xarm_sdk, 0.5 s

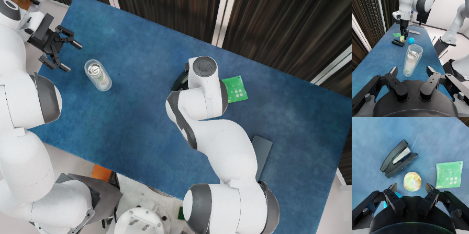R 558 60 47, -2 -1 -100, 63 -77 0, 85. L 417 476 183, 6 -82 -57, -96 -21 21, 85. Camera 218 -64 1473, 16 11 -98, 53 -85 -1
right.set_servo_cartesian([558.0, 59.8, 47.1, -180.0, 1.2, 39.3])
right.set_gripper_position(846)
left.set_servo_cartesian([416.8, 476.5, 183.3, 160.2, -52.4, -61.6])
left.set_gripper_position(846)

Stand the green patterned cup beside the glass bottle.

right.set_servo_cartesian([564.1, 62.1, 25.8, -180.0, 0.5, 39.2])
right.set_gripper_position(848)
left.set_servo_cartesian([394.0, 432.9, 190.7, 157.0, -34.2, -48.8])
